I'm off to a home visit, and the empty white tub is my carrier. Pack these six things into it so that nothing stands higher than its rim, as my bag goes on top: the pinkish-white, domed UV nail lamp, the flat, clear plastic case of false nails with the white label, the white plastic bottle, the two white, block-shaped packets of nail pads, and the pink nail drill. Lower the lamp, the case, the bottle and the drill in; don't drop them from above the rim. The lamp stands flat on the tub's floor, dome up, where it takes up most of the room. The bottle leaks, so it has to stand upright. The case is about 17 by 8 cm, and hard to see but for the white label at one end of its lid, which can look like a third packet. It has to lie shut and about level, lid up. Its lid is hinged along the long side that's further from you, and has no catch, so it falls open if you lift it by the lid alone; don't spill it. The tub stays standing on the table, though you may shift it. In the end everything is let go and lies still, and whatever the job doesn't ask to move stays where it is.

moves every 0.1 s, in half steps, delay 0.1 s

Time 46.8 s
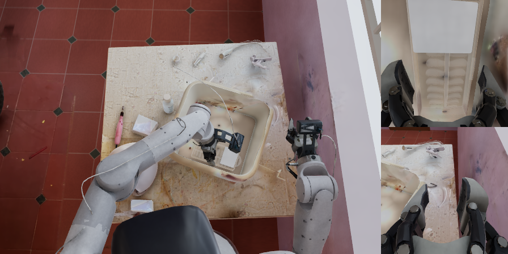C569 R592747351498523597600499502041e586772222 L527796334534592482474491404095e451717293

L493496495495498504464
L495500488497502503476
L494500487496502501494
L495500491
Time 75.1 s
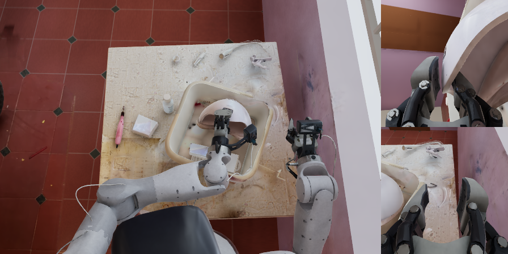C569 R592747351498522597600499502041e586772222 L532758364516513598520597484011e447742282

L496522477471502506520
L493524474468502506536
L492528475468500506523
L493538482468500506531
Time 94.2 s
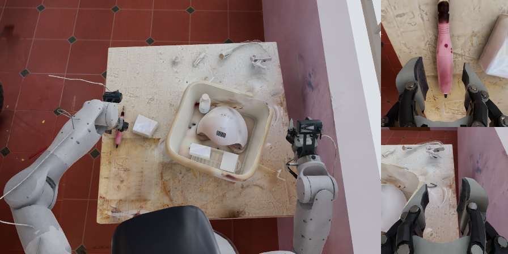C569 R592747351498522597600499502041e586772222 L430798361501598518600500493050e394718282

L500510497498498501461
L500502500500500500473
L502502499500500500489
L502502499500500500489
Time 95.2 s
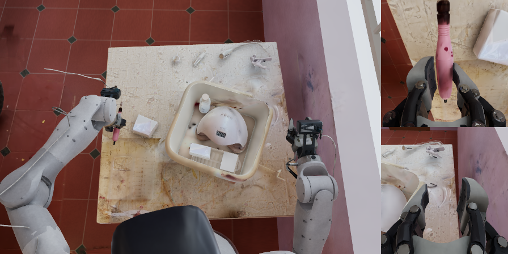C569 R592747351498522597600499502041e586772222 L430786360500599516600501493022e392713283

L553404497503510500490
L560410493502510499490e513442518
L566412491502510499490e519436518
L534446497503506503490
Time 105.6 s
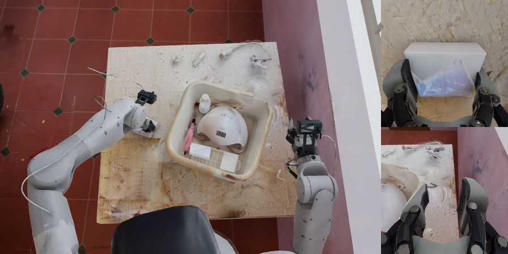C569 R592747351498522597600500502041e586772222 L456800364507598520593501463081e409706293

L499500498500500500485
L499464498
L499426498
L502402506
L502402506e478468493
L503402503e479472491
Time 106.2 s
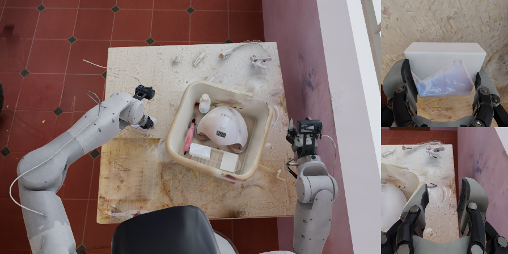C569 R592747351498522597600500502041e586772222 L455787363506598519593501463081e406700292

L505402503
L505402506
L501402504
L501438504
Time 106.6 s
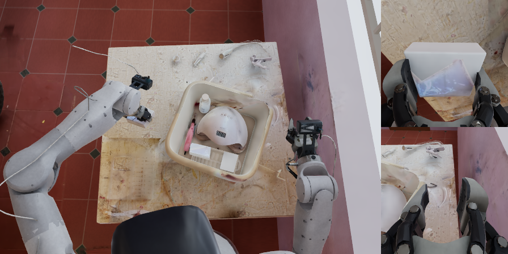C569 R592747351498522597600500502041e586772222 L455768363507598519593501463081e403694291

L503476503
hold
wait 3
L526498488
L554498474
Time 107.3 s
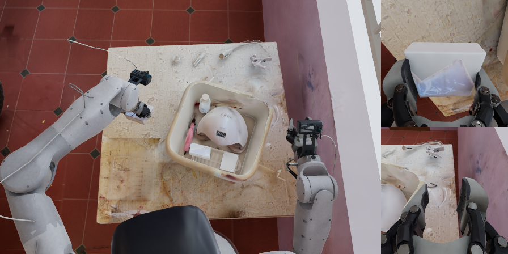C569 R592747351498522597600500502041e586772222 L456763363507598520593501463081e403691291

L572498467
L547496481
L545496482502500499490
L557496477
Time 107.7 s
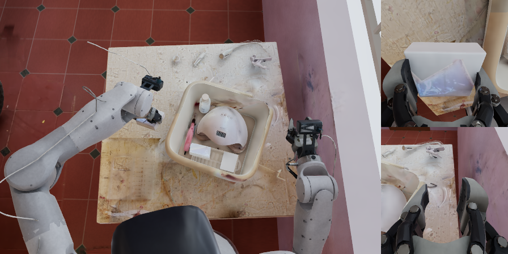C569 R592747351498522597600500502041e586772222 L465763358507598519593501463081e406691292

L575496467500500500490
L547496481
L545496482
L556496476
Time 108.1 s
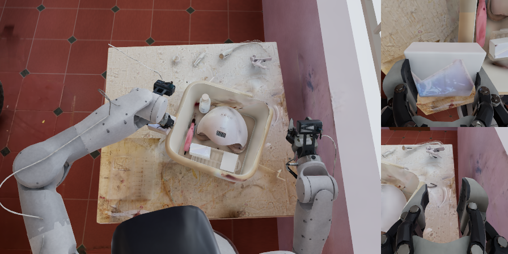C569 R592747351498522597600500502041e586772222 L476763353506598519594501465081e411691294

L573496466502500499490
L547496481
L545496482
L557498477e538488507
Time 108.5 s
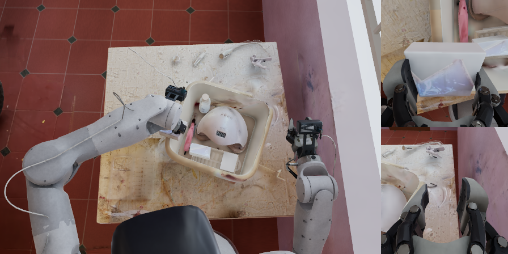C569 R592747351498522597600500502041e586772222 L486763348506598520594501466081e417690295

L573496468500500500490e549488508
L539496484
L541498483
L554498477502496499490
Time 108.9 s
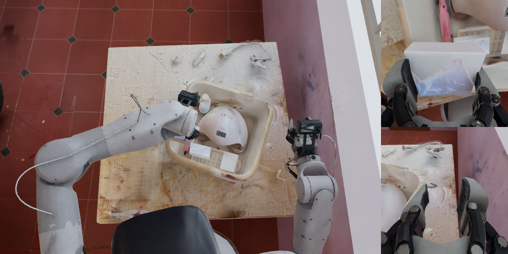C569 R592747351498522597600500502041e586772222 L496763343506598520594501466081e423689297

L572496467
L544498480
L544498483
L555498478500498500490
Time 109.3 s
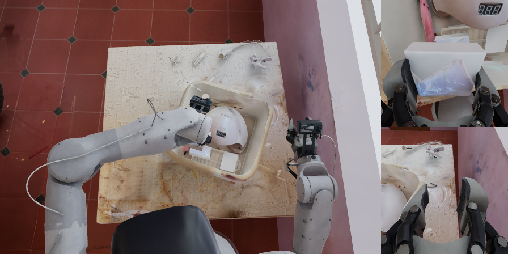C569 R592747351498522597600500502041e586772222 L507762338506598520595501468081e431690297

L572498467
L544498480
L542498482502498499490e536490495
L555496478e550490494
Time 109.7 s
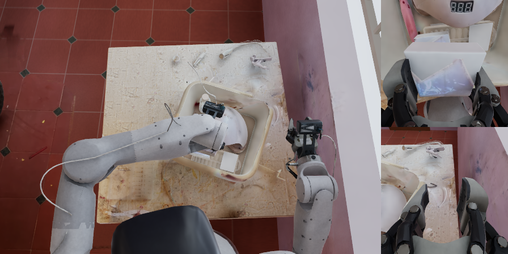C569 R592747351498522597600500502041e586772222 L517762333506598520595501469081e440690297

L567496471501498502490
L542498485
L539510484
L550524481
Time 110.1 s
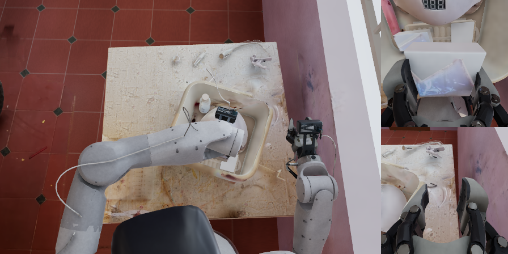C569 R592747351498522597600500502041e586772222 L527762329505598520596501470081e450690296

L550528475
L523544490
L504562505
L498568501
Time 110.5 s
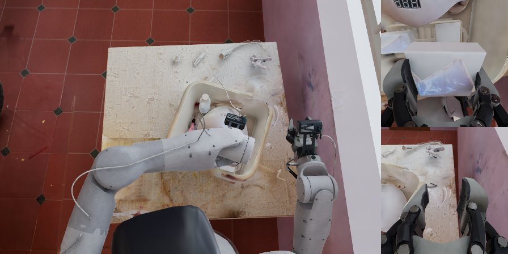C569 R592747351498522597600500502041e586772222 L535769325506598520596501470081e457692294

L500562497
L502554499e509522498
L500548500e509516498
L498536504
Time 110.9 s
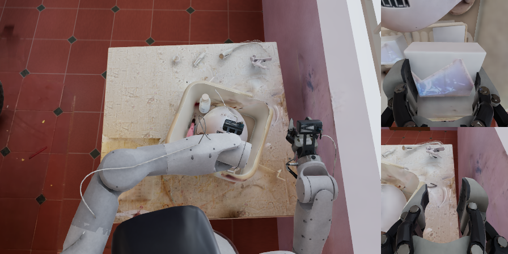C569 R592747351498522597600500502041e586772222 L535781325506598520596500471081e458699294

L500530503
L503518500
L501514502502500499490
L501514502
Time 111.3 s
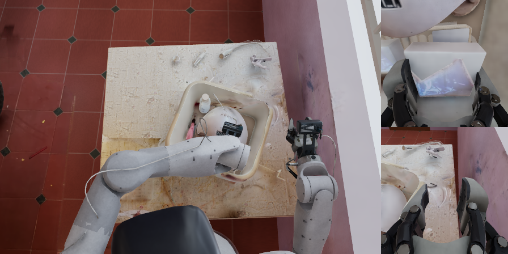C569 R592747351498522597600500502041e586772222 L535786325505598520596501471081e459702293

L500516500
L500514500500500497490
L501514502
L501512502e502496499
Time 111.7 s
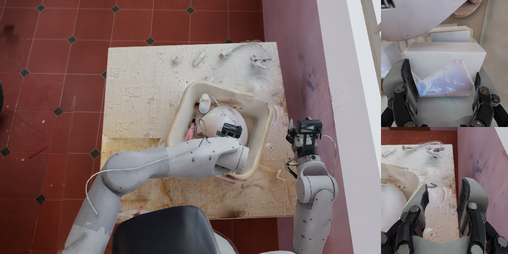C569 R592747351498522597600500502041e586772222 L534789325506598520596500471081e458703293

L501510502e504492499
L498504507503500500514
L501500504502500499512
L501500502502500499508
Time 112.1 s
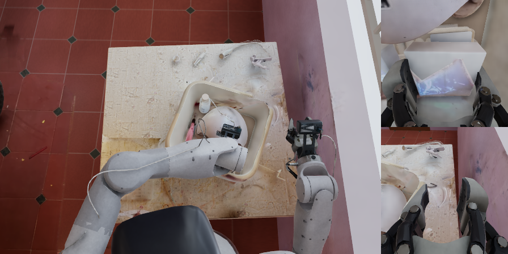C569 R592747351498522597600500502041e586772222 L535791325507598520596499471087e458703293

hold
hold
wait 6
L500452500
L500402500
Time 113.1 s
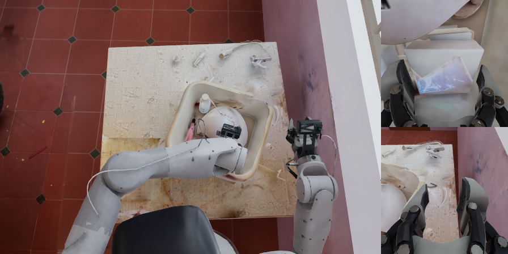C569 R592747351498522597600500502041e586772222 L534790325507598520596499471091e458702294

L501374507
L499374508
L474388525507508499500
L449402542511512498500
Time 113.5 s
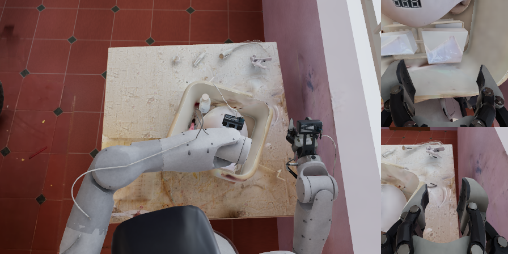C569 R592747351498522597600500502041e586772222 L533767326508598520595499470091e454688294

L428418554511514498500
L422426557511516498500
L416432559514516498500
L416434559514516498500
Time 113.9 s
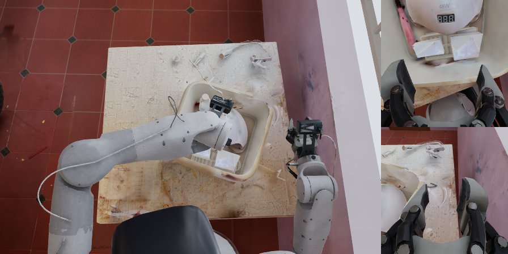C569 R592747351498522597600500502041e586772222 L522753335512596526592499461091e441677294

L448460535507508499500
L481486511
L499502496
hold
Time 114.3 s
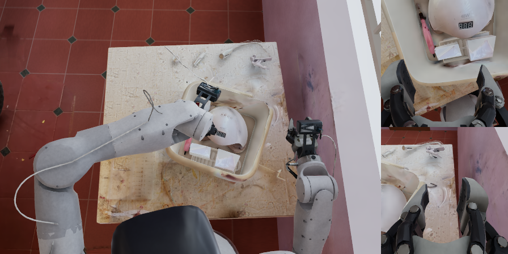C569 R592747351498522597600500502041e586772222 L511744343515594531590500455091e431672293

hold
hold
hold
hold
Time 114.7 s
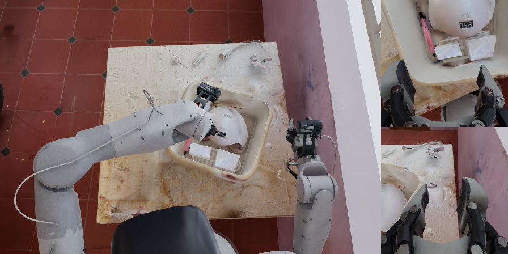C569 R592747351498522597600500502041e586772222 L511744343515594531590501455091e431672293

hold
hold
hold
hold
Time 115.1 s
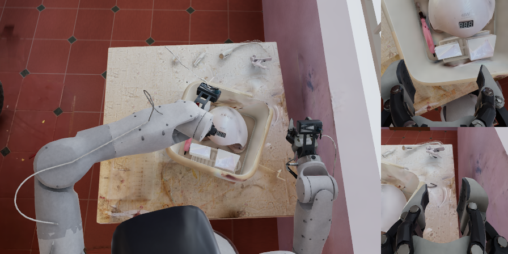C569 R592747351498522597600500502041e586772222 L511744343515594531589501455091e431672293

hold
hold
hold
hold
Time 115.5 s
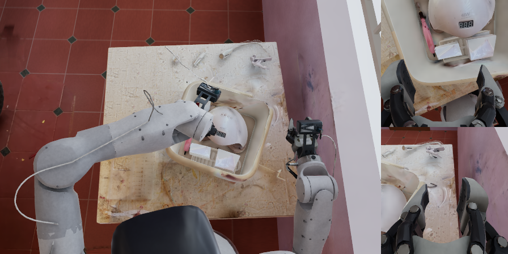C569 R592747351498522597600500502041e586772222 L511744343515594531589501455091e431672293

done
